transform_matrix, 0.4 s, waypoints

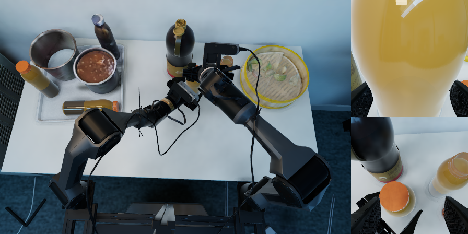R 364 -120 249, 63 -2 -78, -6 -100 -3, 68. L 386 -100 91, 67 -70 -26, -72 -69 0, 79. Camera -8 -26 895, 32 -1 -95, 1 -100 1
right matrix: 0.776 -0.063 0.627 0.364 -0.066 -0.998 -0.019 -0.120 0.627 -0.027 -0.778 0.249; gripper: 0.068
left matrix: 0.175 -0.720 0.672 0.386 -0.186 -0.694 -0.695 -0.100 0.967 -0.004 -0.255 0.091; gripper: 0.079

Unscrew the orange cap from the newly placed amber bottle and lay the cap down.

right matrix: 0.770 -0.159 0.617 0.370 -0.124 -0.987 -0.100 -0.103 0.625 0.001 -0.780 0.242
left matrix: 0.176 -0.719 0.672 0.386 -0.186 -0.695 -0.695 -0.100 0.967 -0.003 -0.256 0.092; gripper: 0.038
